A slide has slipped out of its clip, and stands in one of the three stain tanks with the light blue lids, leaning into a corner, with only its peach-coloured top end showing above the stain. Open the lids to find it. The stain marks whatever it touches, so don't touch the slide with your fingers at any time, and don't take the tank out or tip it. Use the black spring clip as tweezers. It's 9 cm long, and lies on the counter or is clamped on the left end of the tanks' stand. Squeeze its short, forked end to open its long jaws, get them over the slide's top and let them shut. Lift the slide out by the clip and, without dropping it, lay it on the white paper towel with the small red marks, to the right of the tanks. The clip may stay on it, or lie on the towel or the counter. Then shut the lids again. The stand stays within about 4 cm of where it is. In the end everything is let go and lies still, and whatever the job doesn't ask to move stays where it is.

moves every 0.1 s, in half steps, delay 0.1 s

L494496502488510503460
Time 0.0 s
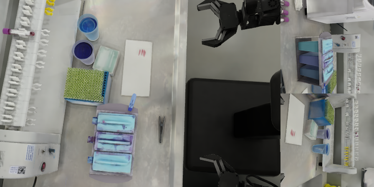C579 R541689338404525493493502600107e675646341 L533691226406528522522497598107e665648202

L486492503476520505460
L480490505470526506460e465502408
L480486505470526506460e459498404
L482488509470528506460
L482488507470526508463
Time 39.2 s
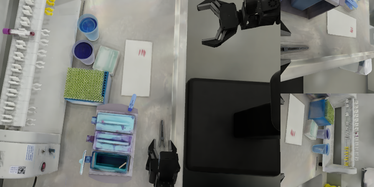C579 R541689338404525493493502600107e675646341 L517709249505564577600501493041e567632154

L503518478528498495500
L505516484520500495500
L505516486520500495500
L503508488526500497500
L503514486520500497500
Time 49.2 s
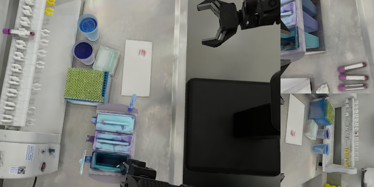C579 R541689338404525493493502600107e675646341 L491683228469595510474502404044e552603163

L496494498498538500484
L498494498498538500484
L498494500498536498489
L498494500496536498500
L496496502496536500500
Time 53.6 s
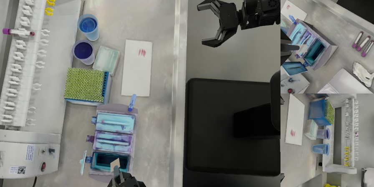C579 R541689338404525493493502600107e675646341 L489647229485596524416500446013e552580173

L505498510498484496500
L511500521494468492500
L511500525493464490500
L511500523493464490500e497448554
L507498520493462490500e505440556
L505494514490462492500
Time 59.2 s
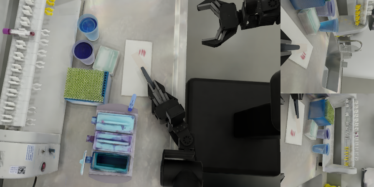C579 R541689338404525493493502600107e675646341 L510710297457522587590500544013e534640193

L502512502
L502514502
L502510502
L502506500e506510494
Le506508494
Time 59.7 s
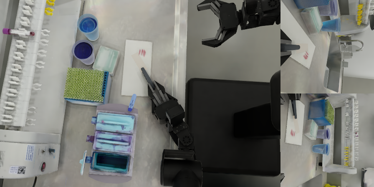C579 R541689338404525493493502600107e675646341 L510712298457522587590500544013e535643193

hold
hold
hold
L500500500500500500519
L500500500500500500519
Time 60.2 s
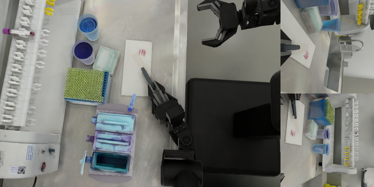C579 R541689338404525493493502600107e675646341 L510712298457522587590500544016e535643192

L502472498502500500514
L504446496
L497420476492502504509
L494406458482502507509
L483408443473502513506
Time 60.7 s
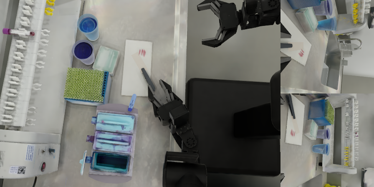C579 R541689338404525493493502600107e675646341 L512703295458526587590502543036e535633187

L481422439469504516500
L481432435467504516500e535382446
L481432435467504516500e545388448
L479430435465504516500
L479428435465504516500
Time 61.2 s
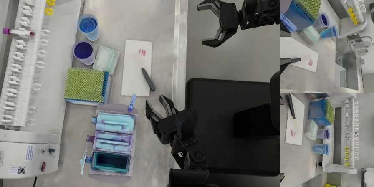C579 R541689338404525493493502600107e675646341 L510688279458546578591523535039e541604175

L473428437467506518500
L467432436467504518500
L455436436465504518500
L449436435465506516500
L441446443471504517500e544450498
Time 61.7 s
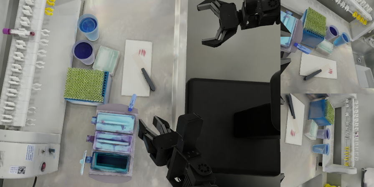C579 R541689338404525493493502600107e675646341 L504674262455564563588542520039e554581170

L436456451475502515500e530468501
L440466457477502511500
L438468459479502511500
L438472461479502511500
L436474459479502511500
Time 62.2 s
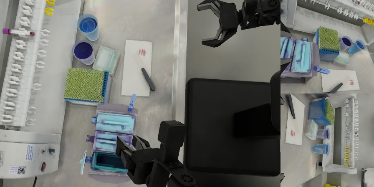C579 R541689338404525493493502600107e675646341 L489666250451572549584553507039e560572172

L461484476488502505500
L459484474488500505500
L450482467484502507500
L438476459480502509500
L461486476488500505500
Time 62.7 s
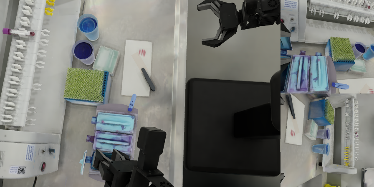C579 R541689338404525493493502600107e675646341 L477662242447575540581558497039e559568176

L457500484490500505500
L443512483486502505500e467514518
L448532495490502503500e457524520
L465548512
L512540509499500512500
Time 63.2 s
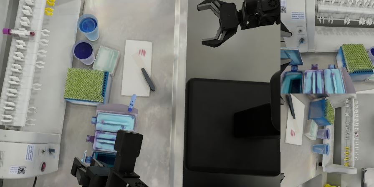C579 R541689338404525493493502600107e675646341 L465664238444576533578561491039e554570180

L550522499497498524500
L570522494497498528500
L564522493496500532500
L560534493496500532500
L558542495499498530500e475542489
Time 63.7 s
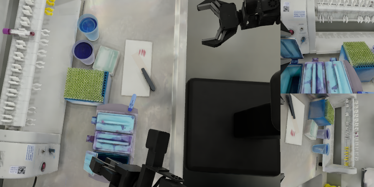C579 R541689338404525493493502600107e675646341 L475670238426560530560579490039e553572179

L550550497499498524500e462554494
L542550500499500522500
L534550500497500520500
L532554502497500518500
L538538500498500508500
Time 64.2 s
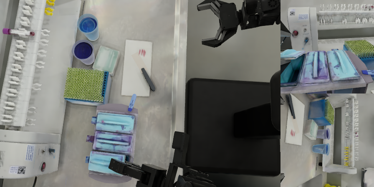C579 R541689338404525493493502600107e675646341 L484679236412539528538592490039e545584179

L546522496
L552494497
L554488493
L542486496e515502481
L532486496e513502481
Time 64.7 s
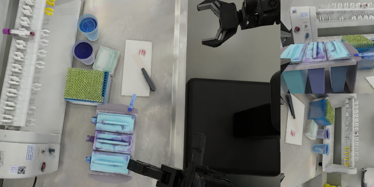C579 R541689338404525493493502600107e675646341 L496681235412539527537592489039e543588178

L528484497
L524484497
L520486497
L516488497
L514490497
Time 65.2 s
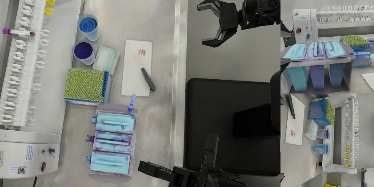C579 R541689338404525493493502600107e675646341 L502678234412539528537592489039e546587174

L512492497
L512492499
L512492499
L508494498
L502496498
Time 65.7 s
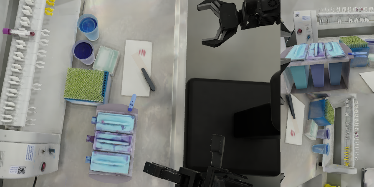C579 R541689338404525493493502600107e675646341 L506677234412539528537592489039e547587174

hold
hold
hold
hold
hold
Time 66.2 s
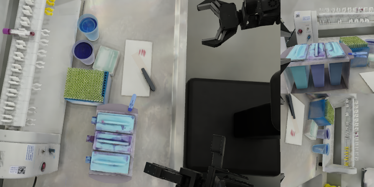C579 R541689338404525493493502600107e675646341 L506676234412539527537592489039e547587173

hold
hold
hold
hold
hold
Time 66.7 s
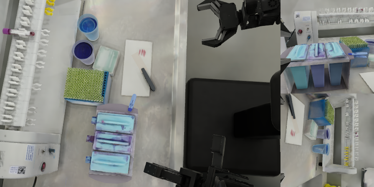C579 R541689338404525493493502600107e675646341 L506676234412538528537592489039e548586173

hold
hold
hold
hold
hold
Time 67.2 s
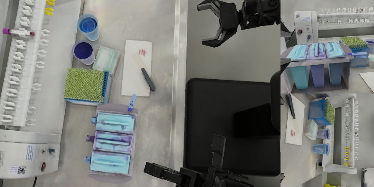C579 R541689338404525493493502600107e675646341 L506676234412538528537592489039e548586173

done
